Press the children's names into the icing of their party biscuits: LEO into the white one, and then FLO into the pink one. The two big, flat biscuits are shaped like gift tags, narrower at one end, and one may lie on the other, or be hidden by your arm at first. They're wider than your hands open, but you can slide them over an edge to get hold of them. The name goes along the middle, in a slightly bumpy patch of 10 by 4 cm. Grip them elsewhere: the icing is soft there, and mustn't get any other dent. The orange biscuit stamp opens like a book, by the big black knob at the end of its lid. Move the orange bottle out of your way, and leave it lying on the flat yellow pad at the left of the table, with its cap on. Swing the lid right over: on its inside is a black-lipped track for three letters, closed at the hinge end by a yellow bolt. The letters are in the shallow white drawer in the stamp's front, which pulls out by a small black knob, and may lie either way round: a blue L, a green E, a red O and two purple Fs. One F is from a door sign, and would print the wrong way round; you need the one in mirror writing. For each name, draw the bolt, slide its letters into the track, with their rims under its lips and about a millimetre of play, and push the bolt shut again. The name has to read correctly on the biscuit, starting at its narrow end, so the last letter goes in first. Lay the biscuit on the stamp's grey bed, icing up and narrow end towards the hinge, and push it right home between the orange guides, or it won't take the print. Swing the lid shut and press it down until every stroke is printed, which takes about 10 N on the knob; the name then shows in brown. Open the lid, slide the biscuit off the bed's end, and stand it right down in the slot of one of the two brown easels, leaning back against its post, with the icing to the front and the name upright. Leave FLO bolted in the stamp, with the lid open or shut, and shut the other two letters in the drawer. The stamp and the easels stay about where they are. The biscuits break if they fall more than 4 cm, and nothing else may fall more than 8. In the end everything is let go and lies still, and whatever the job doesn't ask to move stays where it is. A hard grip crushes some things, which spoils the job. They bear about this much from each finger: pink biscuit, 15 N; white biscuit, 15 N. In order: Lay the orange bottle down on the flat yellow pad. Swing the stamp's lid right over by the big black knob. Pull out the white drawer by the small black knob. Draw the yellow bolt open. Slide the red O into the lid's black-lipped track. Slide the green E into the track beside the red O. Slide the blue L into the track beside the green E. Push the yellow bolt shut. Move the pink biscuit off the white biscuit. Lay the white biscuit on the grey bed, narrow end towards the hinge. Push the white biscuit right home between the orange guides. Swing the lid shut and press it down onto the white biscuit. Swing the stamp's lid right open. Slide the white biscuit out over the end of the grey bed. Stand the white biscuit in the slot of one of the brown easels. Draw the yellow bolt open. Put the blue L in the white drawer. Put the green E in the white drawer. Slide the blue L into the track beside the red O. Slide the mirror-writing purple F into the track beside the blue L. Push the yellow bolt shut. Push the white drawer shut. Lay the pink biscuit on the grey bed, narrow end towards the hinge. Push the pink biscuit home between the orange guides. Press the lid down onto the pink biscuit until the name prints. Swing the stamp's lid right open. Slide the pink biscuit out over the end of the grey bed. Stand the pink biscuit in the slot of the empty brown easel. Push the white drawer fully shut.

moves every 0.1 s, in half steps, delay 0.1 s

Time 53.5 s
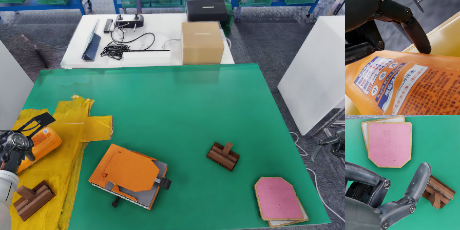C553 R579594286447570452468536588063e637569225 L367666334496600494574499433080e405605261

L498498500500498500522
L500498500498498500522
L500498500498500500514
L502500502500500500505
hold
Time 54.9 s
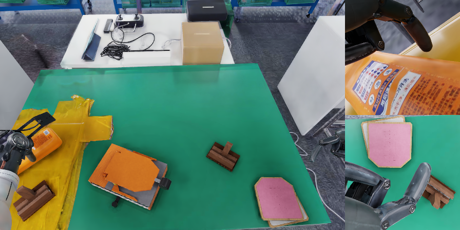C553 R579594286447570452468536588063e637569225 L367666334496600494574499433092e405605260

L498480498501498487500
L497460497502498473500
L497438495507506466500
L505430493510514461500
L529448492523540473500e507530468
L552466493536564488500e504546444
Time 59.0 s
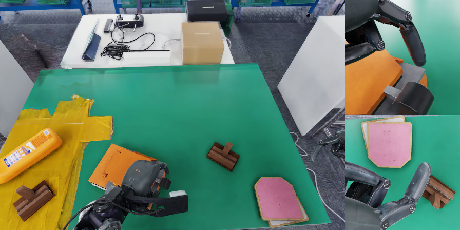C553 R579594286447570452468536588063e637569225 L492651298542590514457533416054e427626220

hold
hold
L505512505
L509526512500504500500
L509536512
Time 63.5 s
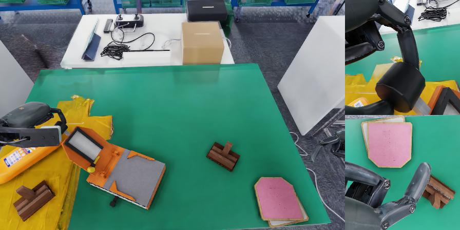C553 R579594286447570452468536588063e637569225 L412629333529593521451533419028e382607242

L443604519509500531490
L455610512508500527490
L475606506504500520490
L488600501501500512490
L499586496499500506490
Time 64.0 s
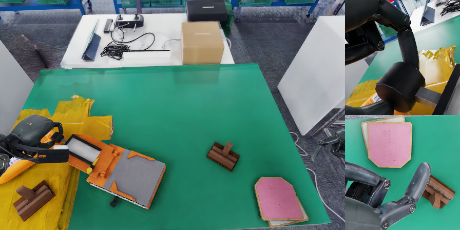C553 R579594286447570452468536588063e637569225 L400654337507595530445529422028e384607244

L507576494497500505490
L511560496
L513548495498502502490
L513530495
L513516495
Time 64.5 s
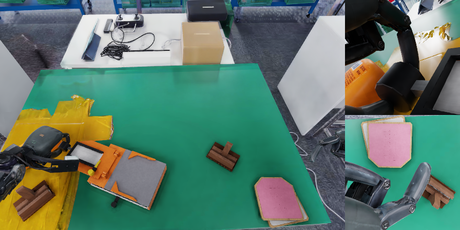C553 R579594286447570452468536588063e637569225 L400667336504595530444527422028e390609248

L511508496
L511506496
L511504496
L509502496e492496500
L507504496e492494502
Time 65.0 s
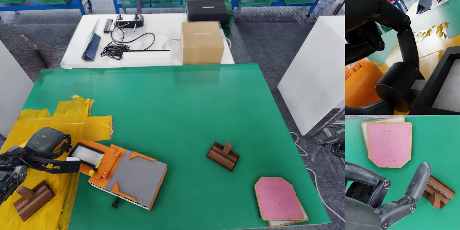C553 R579594286447570452468536588063e637569225 L401668336504595530444527422028e390609248

L504504499
L504502499498500500524
L503502497498500500524
L502504498500500500514
hold
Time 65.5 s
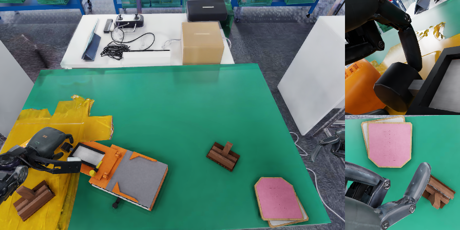C553 R579594286447570452468536588063e637569225 L402668336504595530443527422042e389608248

hold
hold
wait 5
L500478500
L500458500
L504436491
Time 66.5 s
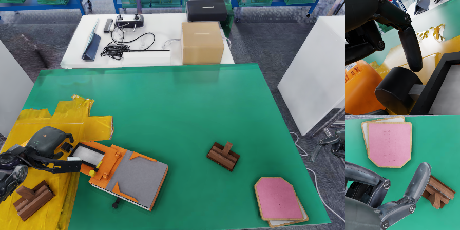C553 R579594286447570452468536588063e637569225 L403664336504595529444527422043e386608245

L514420481
L548418447504528507500
L578424416507554513500
L589458401507556513496
L589482403506550511500
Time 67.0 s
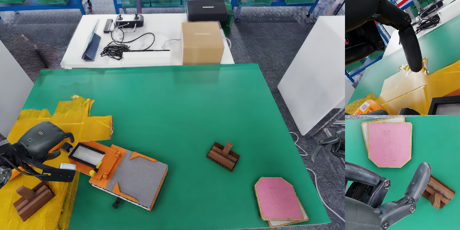C553 R579594286447570452468536588063e637569225 L417645321507594532422525442043e376606236

L588506403504546509500
L584514408504544509500
L579528413504542509494
L575536420504540509494
L565558431502532508495
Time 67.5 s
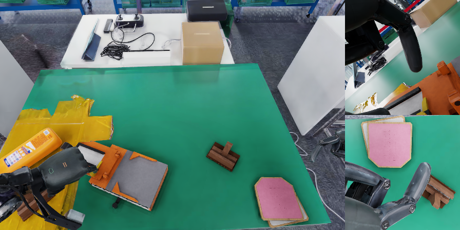C553 R579594286447570452468536588063e637569225 L439649299511594533404519478037e374606230

L559574440501524504500e517514504
L543594452498516502500e522516507
L530602467501512504500
L516574480501508504500
L509542486
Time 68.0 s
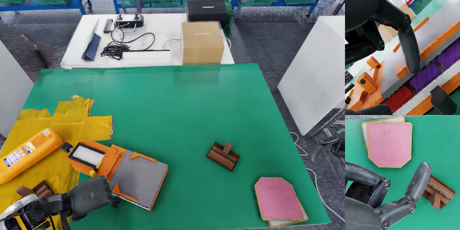C553 R579594286447570452468536588063e637569225 L449670288513594533402516493034e379610231

L498510498e494490518
L495494503498498500500e484482520
L491492508
L497498503
hold
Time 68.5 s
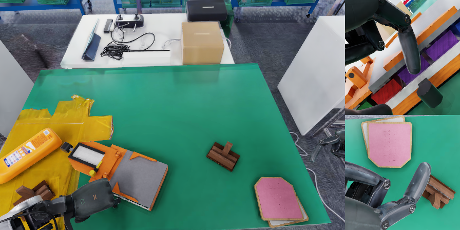C553 R579594286447570452468536588063e637569225 L449670289513594532402516492034e380610233

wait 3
L519518492
L540536487
L530532487
L502520498
L492508502e493490514
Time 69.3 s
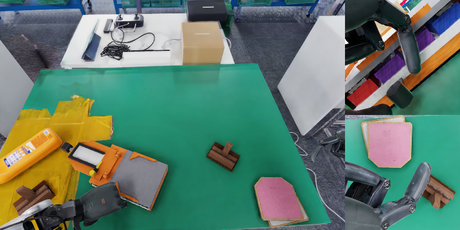C553 R579594286447570452468536588063e637569225 L453676287513594532402516492034e383612234

L500500500e491488516
L498496502
hold
L500500500502500498469
L500500500502500498469
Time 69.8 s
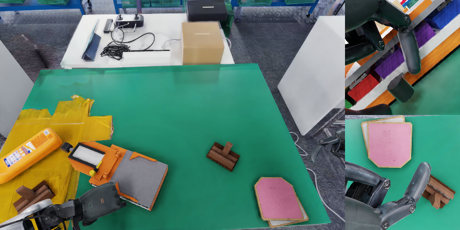C553 R579594286447570452468536588062e637569225 L453676287513594532402517493016e383611236

L498502498500498500487
L498502498500498500487
L498502498500500500487
L500502500
L500502500
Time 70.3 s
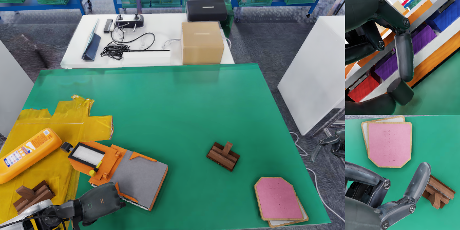C553 R579594286447570452468536588062e637569225 L453676287514594533402517492017e382611235

L498500500
L500500500
L491502479
L483500459
L471500435
L466502419
L470502427
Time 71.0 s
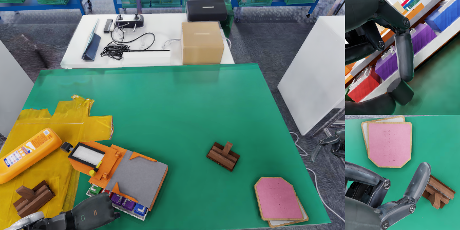C553 R579594286447570452468536588062e637569225 L448676276514593533402517492017e377609229

L474502438
L482502457
L487502470
L493502485
L497502495
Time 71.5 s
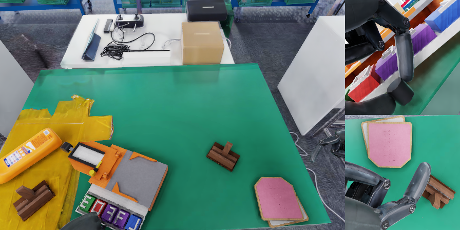C553 R579594286447570452468536588062e637569225 L444675266514593533402517492017e371606223

L500502500
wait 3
L500502500500500502517
L500502500500500502517
L500502500500500500512
L504496501
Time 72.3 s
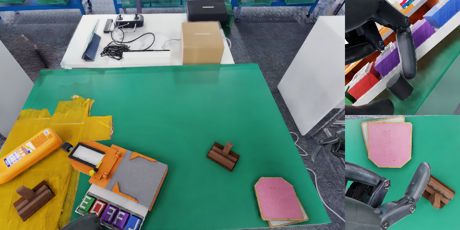C553 R579594286447570452468536588062e637569225 L444676266513594533402516492025e371606223

L502496502
L502498502
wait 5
L500480500
L500460502
L492442520
L487432536
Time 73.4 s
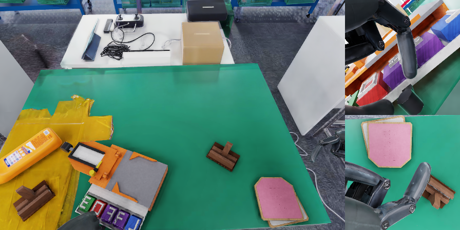C553 R579594286447570452468536588062e637569225 L444669267514594532402517492025e370603225

L466450597508506509500
L451474650516512515500
L449476660517510513500
L458472638512506508500
L465474614510504506500
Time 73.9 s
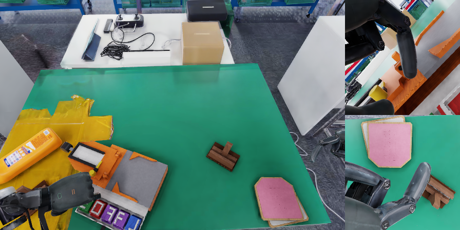C553 R579594286447570452468536588062e637569225 L434660298509592539400509501025e370599237

L471474601508504507500
L479484566505504505500e513478548
L490488537e503478534
L495500505
L502504489500498500500
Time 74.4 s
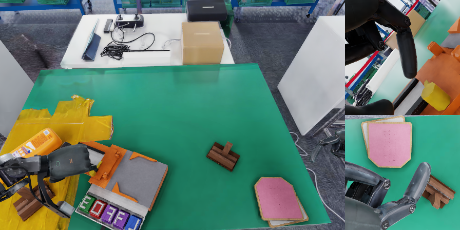C553 R579594286447570452468536588062e637569225 L430656313508590543400506504025e374596247

L501506487
L498506492
L495502497
L495502497
L497502497
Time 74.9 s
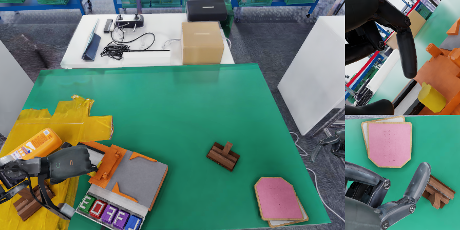C553 R579594286447570452468536588062e637569225 L430657312508590543400507503025e373596247

hold
hold
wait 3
L514524497
L528548496
L522540495
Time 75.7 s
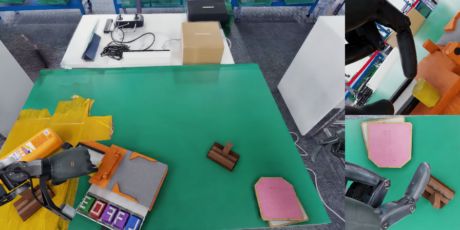C553 R579594286447570452468536588062e637569225 L433662311507590543400506503025e374597247

L502520500
L496504501
L502496500
L502496500
hold
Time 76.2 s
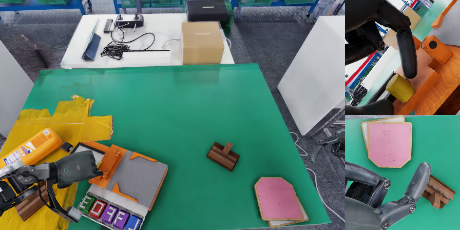C553 R579594286447570452468536588062e637569225 L433664311507590542400506503025e377599247

L500498502498500500472
L500498502498500500472
L501496504500498500488
L501496504502498500488
L501498504502500500488
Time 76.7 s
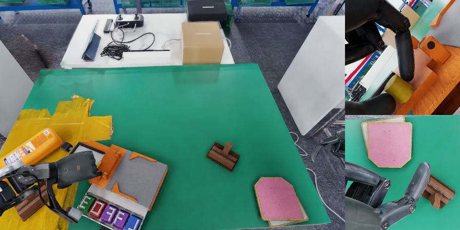C553 R579594286447570452468536588062e637569225 L433664310506591542400506503016e377599247

hold
hold
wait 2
L492498481
L484498463
L486498464
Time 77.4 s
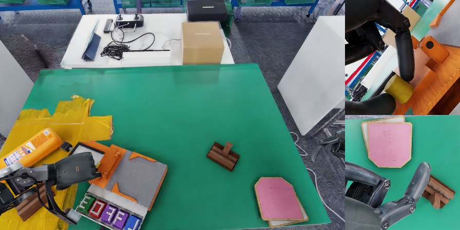C553 R579594286447570452468536588062e637569225 L431664307506590542400505503016e375599246

L493498475
L497498486
L500500492
L502500498
L504498499
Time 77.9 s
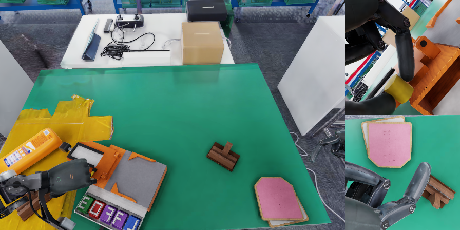C553 R579594286447570452468536588062e637569225 L430664304506590542400505503016e372598243

L504498499
hold
L504498499500500498517
L504498499500500498517
L502498500500500498512
L499506494
L499508494
L499506494
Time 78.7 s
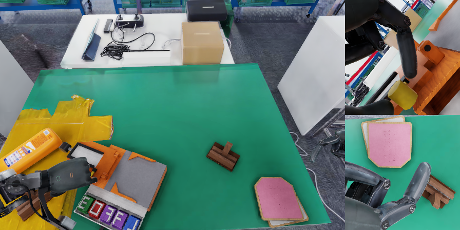C553 R579594286447570452468536588062e637569225 L430663304507590542400507503026e372598243

L499504496
hold
hold
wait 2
L500480498
L502460498
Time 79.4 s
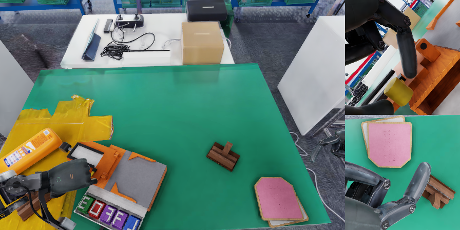C553 R579594286447570452468536588062e637569225 L430663303507591542400506503026e371598241

L504458491493484495500
L509468477484468491500
L514498460467436481509
L518522453453410473509
L519528447456422477511
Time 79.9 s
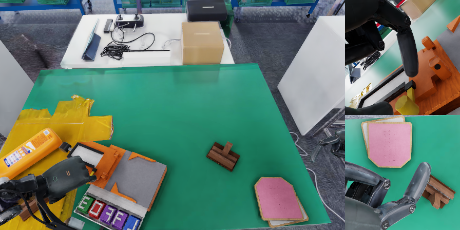C553 R579594286447570452468536588062e637569225 L432659297504597522412514455032e369598235

L522518450467438481508
L519514455470442482510
L521514457467444481508
L520510461471446482510e528542449
L518510461474450485508e533544444
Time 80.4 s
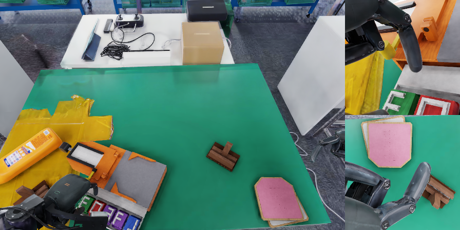C553 R579594286447570452468536588062e637569225 L437663287515599498452506413045e372606225

L514508470481468488505
L509504484490484494500
L502498500500496498500
L501496504504506499500e510510488
L499498506502504502500e510510490
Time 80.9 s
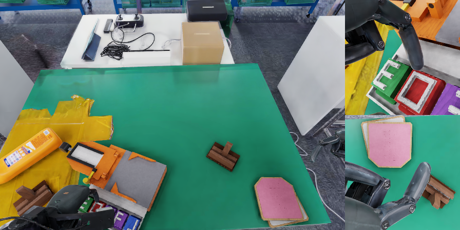C553 R579594286447570452468536588062e637569225 L439663283520598493464501407047e376611218

L500500500
hold
hold
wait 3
L503524512500502500500
L507548521500504500500
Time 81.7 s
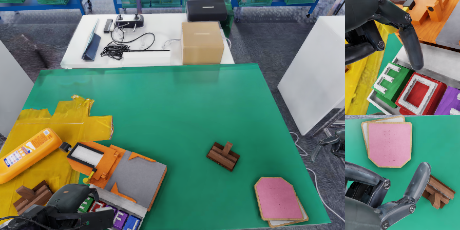C553 R579594286447570452468536588062e637569225 L438665284520598493463501407047e378612217

L507540513
L502522500e518514490
L502508498e515512484
L503504495
L502500500
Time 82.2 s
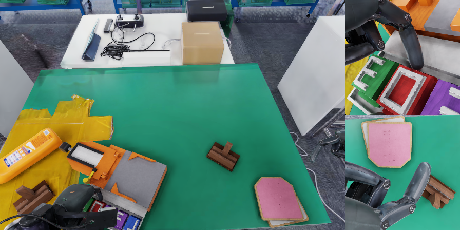C553 R579594286447570452468536588062e637569225 L439671285519598493463500407047e381615217

L502498500
L502498502
hold
L502498500500500500460
L502500500500500500460
L500500502502500500465
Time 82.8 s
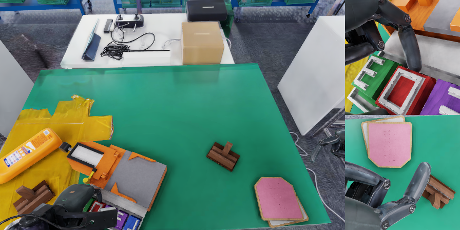C553 R579594286447570452468536588062e637569225 L439671285520598493462501407040e381615217

L500500500502500500465
L500500498500500500465
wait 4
L500476502
L500452502
L499418525
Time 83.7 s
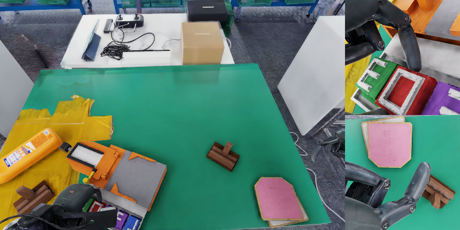C553 R579594286447570452468536588062e637569225 L439666284520598493462501407040e382614219

L501396543
L503402600e537512566
L506422642504500501490e565516601
L511476653
L511524643
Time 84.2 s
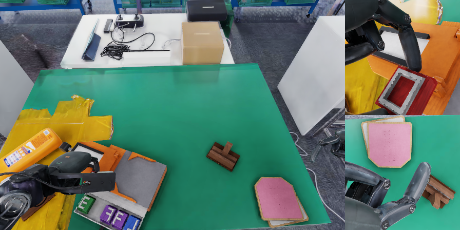C553 R579594286447570452468536588062e637569225 L440648310519598494462502407040e387614233

L506544587500500502490
L506532546
L504520507
L501502487
L501498487
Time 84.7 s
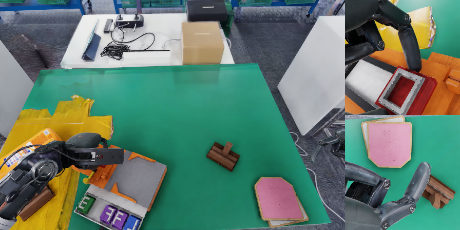C553 R579594286447570452468536588062e637569225 L441655320519598494462502407040e394613244

L497500497e507508492
Le507506496
L504500499
L504500499
L504500499
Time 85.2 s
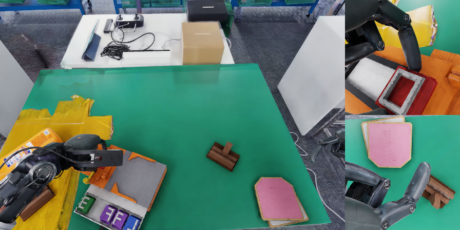C553 R579594286447570452468536588062e637569225 L441655320518598494462501407040e394614243

hold
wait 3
L502524502
L503550503500502500490
L502540498
L498512498
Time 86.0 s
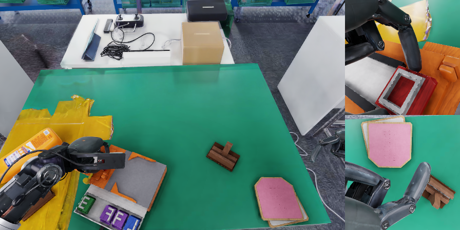C553 R579594286447570452468536588062e637569225 L441661320519598494462502408040e395614243

hold
L498500498
hold
hold
L479500507
L462500514
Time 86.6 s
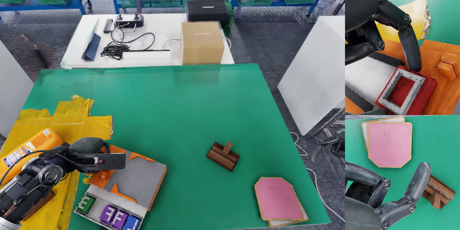C553 R579594286447570452468536588062e637569225 L441661320519598494461501408040e395613244

L451498521
L451498521
L451498521
L449498521
L447498522
